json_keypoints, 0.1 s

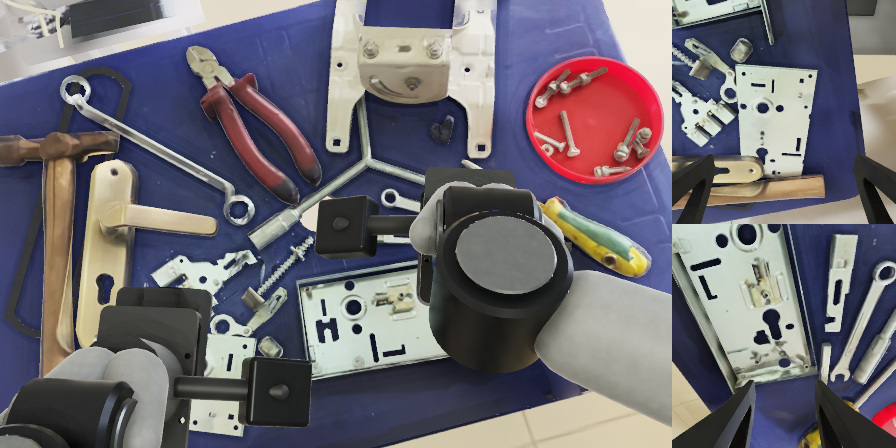R 423 -27 84, -2 0 -100, 100 -2 -2, 38. L 308 186 123, 1 1 -100, -100 -1 -1, 89. Camera 292 30 674, 26 7 -96, 5 -100 -6
{"right": {"points": [425.6, -26.9, 204.1, 394.5, -26.8, 84.6, 452.4, -28.1, 83.6]}, "left": {"points": [306.1, 184.5, 243.0, 253.2, 185.8, 122.2, 362.5, 186.6, 123.8]}}

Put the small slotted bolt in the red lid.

{"right": {"points": [440.5, -2.1, 201.4, 409.9, -1.3, 81.8, 467.7, -1.5, 81.0]}}
